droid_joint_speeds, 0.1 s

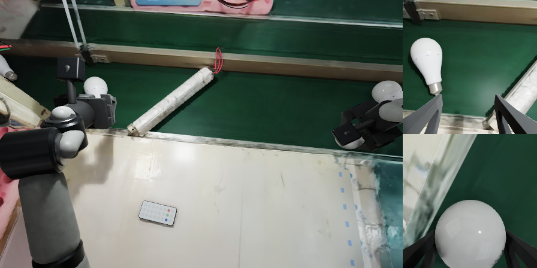R joints -36 32 -9 -43 -61 -44 -69, 510 -398 19, 0 1 -100, 90 44 1, 66. L joints 9 1 5 -133 -18 76 -22, 523 250 125, 74 1 -68, 2 -100 0, 55. Camera 265 -15 564, 39 4 -92, 6 -100 -2

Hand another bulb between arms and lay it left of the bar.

[0.02, -0.21, 0.53, 0.17, -0.45, -0.20, -0.06, 0.71, 0.00, 0.00, 0.00, 0.00, 0.00, 0.00, 0.00, 0.39]
